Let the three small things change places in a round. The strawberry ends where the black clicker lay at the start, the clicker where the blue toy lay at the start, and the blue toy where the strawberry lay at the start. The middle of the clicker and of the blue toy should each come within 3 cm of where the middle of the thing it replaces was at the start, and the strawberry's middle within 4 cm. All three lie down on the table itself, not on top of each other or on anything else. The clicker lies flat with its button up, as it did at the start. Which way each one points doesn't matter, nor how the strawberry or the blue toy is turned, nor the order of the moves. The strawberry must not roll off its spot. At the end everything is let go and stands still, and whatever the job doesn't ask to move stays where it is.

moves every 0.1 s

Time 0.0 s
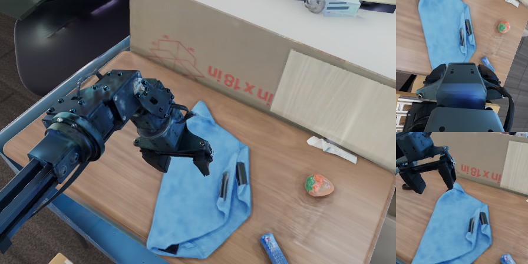C553 R495603314532595506408529526052

R494504511501504501500
R487512522502508505500
R478520540504516507500
R473526551506525509500
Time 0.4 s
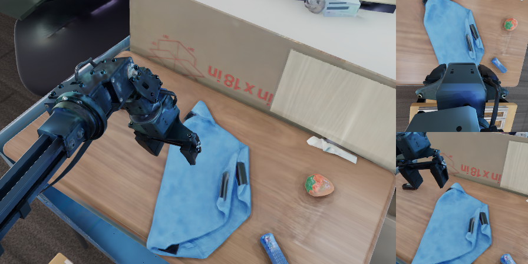C553 R490607324529596506414523546052

R468530556505530512500
R467531556505535513500
R467531556505538513500
R468531554504539513500
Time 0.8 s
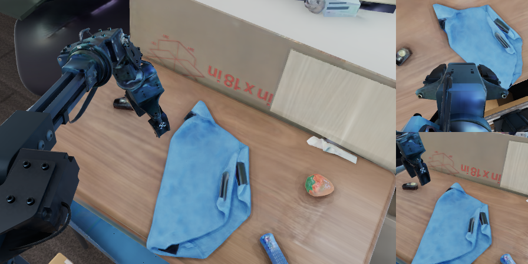C553 R478616346518598505447506585052

R469531553501539512500
R468532554499539512500
R468533553498535511500
R469532550497530509500
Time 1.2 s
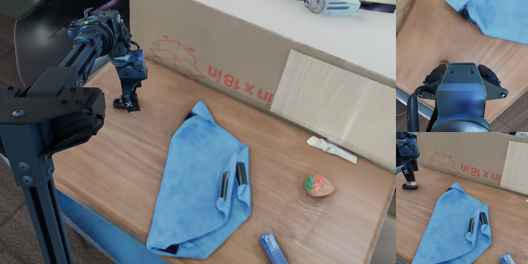C553 R467625369506600504497496600052

R476526538497520506500
R482522527497512505500
R490513512497506504500
R496508503498503503500
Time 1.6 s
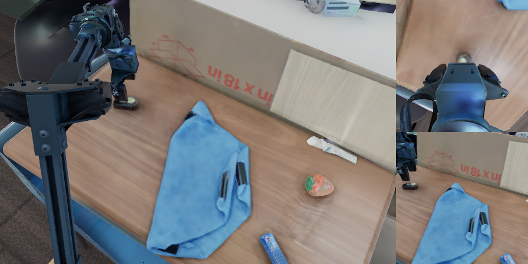C553 R461631379503600502511497599052

R497506499498502503500
R498504499498502503500
R498504499498502503500
R499505499498502502500
R500505499
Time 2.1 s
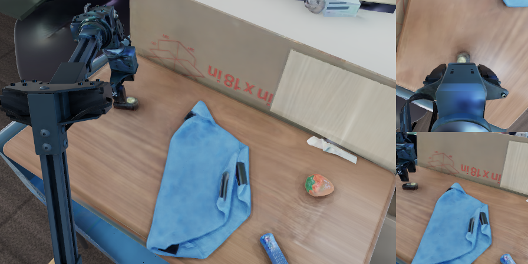C553 R461632379502600501512499599052

R500502499
hold
hold
hold
R504509500501502501500
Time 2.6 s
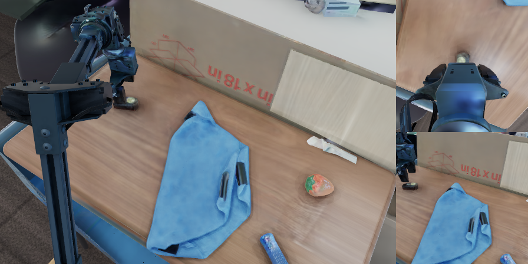C553 R460632378501600501512499599052

R507518499500503501500
R505523499
R504526498500502499500
R502522498
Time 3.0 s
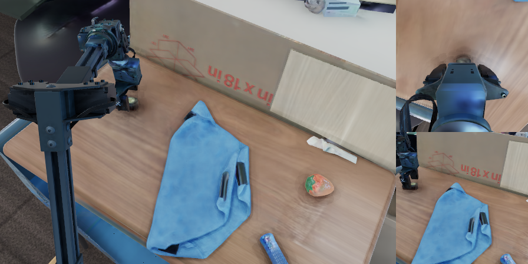C553 R461639378500600501515499599052

R501516499
R501508500
R501504499
R501502499
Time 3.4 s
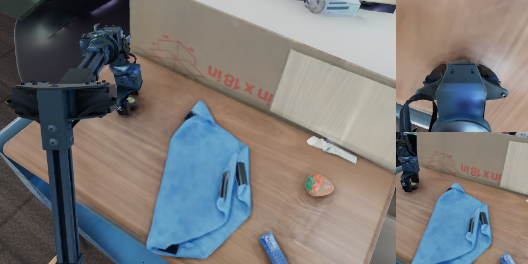C553 R461642378500600500515499599052

R501502500
R501502500
hold
hold
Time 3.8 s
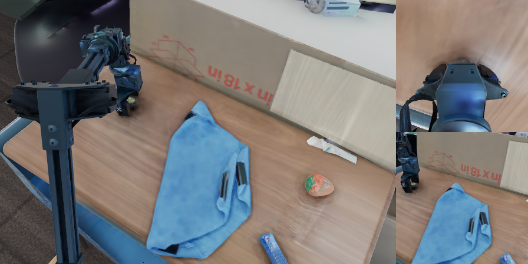C553 R461642378500600501515499599052

hold
hold
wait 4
R500499500500500500460
R500500500500500500460
